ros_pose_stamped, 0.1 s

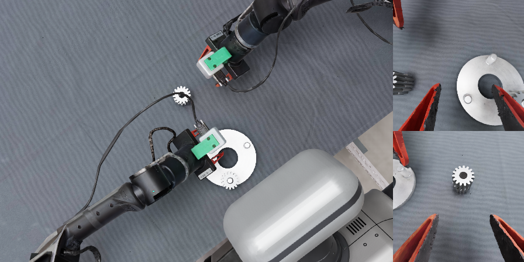R 410 -96 91, 2 65 -76, 100 -1 1, 58. L 284 6 80, -1 -66 -75, -100 3 -1, 62. Camera 265 63 1344, 5 -4 -100, -62 -79 0
right_pose: {position: {x: 0.4101, y: -0.0963, z: 0.0912}, orientation: {x: -0.667, y: -0.660, z: -0.250, w: 0.239}}
right_gripper: {position: 0.0582}
left_pose: {position: {x: 0.2840, y: 0.0062, z: 0.0804}, orientation: {x: 0.652, y: -0.672, z: 0.247, w: 0.250}}
left_gripper: {position: 0.0621}

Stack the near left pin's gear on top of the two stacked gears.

right_pose: {position: {x: 0.4100, y: -0.0962, z: 0.0911}, orientation: {x: -0.667, y: -0.660, z: -0.250, w: 0.239}}
right_gripper: {position: 0.0584}
left_pose: {position: {x: 0.2680, y: 0.0128, z: 0.0777}, orientation: {x: 0.654, y: -0.672, z: 0.243, w: 0.246}}
left_gripper: {position: 0.0628}
